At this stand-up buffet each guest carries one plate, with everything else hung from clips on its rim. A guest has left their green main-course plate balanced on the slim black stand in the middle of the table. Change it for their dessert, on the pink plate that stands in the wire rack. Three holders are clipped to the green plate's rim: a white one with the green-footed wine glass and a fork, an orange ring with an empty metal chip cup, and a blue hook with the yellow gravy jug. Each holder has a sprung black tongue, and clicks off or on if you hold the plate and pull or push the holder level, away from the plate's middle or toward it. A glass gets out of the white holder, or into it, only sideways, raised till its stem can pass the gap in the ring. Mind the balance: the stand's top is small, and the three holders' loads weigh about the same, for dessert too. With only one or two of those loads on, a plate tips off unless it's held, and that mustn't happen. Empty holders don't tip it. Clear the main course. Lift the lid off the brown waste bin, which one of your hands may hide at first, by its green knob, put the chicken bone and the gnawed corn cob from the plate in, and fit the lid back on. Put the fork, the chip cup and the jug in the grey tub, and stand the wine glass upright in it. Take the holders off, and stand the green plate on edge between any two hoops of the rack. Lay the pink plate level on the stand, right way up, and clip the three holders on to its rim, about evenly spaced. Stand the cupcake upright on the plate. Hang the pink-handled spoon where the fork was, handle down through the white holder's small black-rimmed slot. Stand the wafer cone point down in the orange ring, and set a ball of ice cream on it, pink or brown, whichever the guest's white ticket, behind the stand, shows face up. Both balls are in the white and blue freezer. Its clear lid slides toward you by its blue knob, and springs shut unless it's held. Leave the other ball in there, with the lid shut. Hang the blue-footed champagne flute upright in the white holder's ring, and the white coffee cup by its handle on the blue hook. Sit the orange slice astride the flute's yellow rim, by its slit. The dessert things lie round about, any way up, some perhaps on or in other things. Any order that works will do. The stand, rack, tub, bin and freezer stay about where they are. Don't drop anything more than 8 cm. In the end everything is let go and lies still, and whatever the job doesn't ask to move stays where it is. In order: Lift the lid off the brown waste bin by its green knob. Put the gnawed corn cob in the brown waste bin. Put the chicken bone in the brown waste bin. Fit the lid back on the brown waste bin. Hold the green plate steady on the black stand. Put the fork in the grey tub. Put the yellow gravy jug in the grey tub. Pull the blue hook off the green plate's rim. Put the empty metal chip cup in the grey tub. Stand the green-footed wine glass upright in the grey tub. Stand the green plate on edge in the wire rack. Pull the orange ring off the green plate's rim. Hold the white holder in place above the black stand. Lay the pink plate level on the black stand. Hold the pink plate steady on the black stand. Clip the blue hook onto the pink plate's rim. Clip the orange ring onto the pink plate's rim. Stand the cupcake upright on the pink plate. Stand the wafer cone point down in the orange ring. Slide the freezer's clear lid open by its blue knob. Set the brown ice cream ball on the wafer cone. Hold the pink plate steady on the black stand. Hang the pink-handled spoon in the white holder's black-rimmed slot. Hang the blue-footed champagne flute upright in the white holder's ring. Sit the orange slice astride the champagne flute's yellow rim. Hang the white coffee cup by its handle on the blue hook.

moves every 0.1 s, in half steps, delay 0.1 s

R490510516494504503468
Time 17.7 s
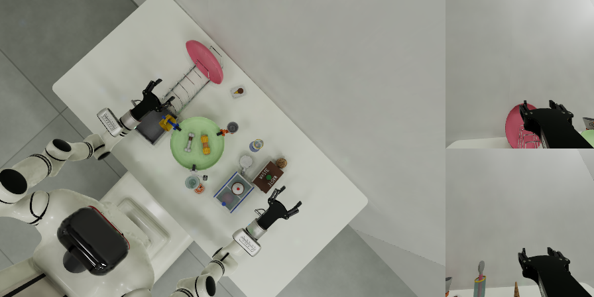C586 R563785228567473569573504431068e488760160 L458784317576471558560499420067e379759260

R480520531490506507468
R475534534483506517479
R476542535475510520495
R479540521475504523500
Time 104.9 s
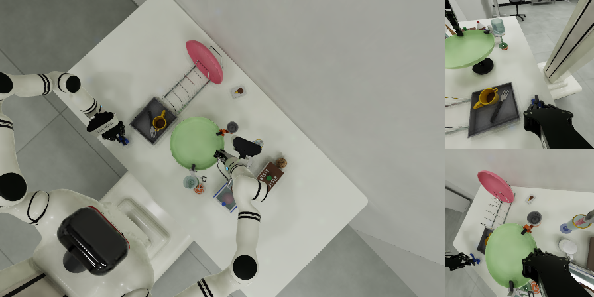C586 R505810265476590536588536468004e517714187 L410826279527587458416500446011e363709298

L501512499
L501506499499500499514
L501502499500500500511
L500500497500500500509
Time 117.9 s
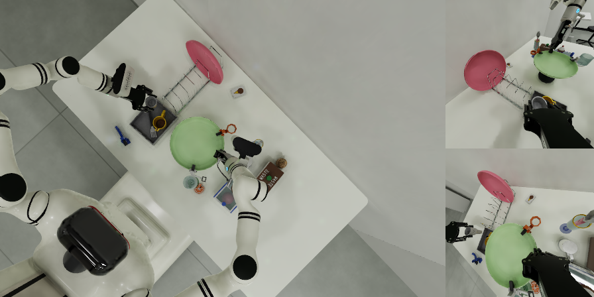C586 R505810265476590536588536468004e517714187 L442809309560578486480497402041e363705298

L503542497
L501552490
L503552489
L501542490
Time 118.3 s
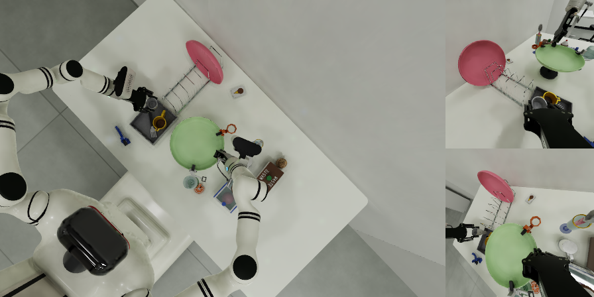C586 R505810265476590536588536468004e517714187 L441819310561578486481498402041e364714297

L501530490
L503518492
L503512492
L503506494500502500514
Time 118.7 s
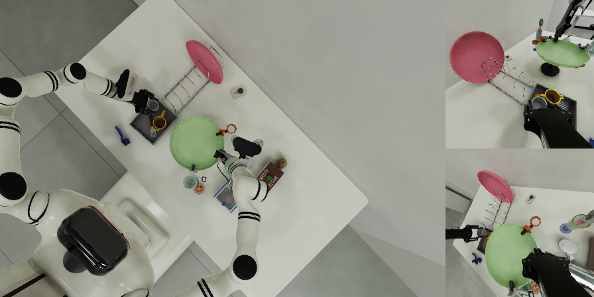C586 R505810265476590536588536468004e517714187 L441823309561578486481497402041e365718296

L501502493500502500512
L501502496500502500508
L501502496
L501502496
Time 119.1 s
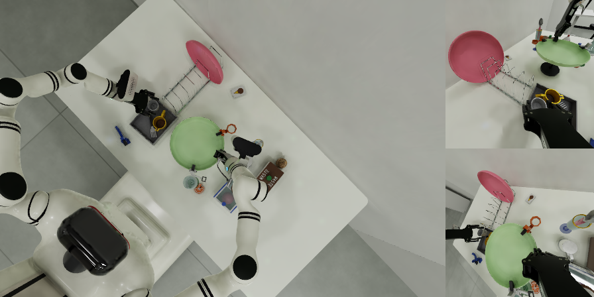C586 R505810265476590536588536468004e517714187 L441823309560579486481498402051e365719296

L501500493
L494492497
L487486501
L473472510
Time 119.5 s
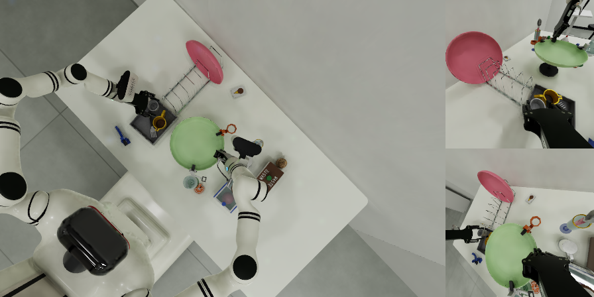C586 R505810265476590536588536468004e517714187 L441822308560578485480497402051e364718296

L465460510
L469466511
L477476509
L489488503
